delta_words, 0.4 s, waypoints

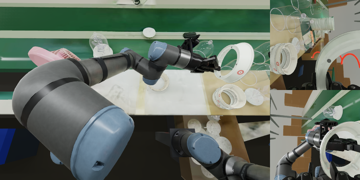R 464 293 235, -95 27 17, 28 96 4, 32. L 377 451 261, 96 27 -11, 26 -96 -12, 19. Camera 758, 1 94 33, 100 -1 0

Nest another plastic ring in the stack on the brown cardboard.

R left 66 down 21 away 11 tipaway 0 close 1 L right 0 tipaway 0 close 18
